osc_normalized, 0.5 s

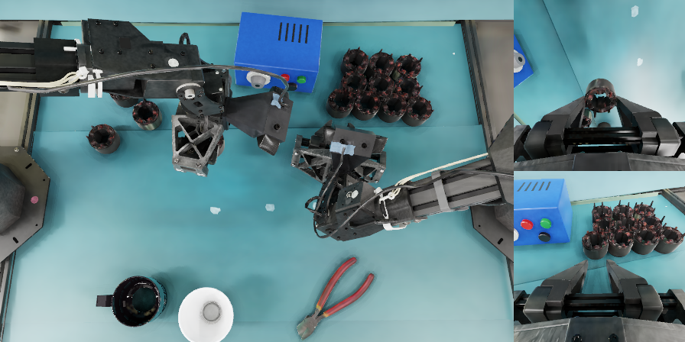R 138 -147 31, 90 -19 -40, -20 -98 0, 29. L 86 79 106, 0 0 -100, -98 21 0, 46. Camera -129 3 677, 28 0 -96, 0 -100 0

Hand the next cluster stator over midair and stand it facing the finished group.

[-0.337, 0.133, 0.129, 0.002, -0.086, 0.274, -1.00, -0.081, -0.370, -0.006, -0.005, 0.000, 0.300, 0.37]
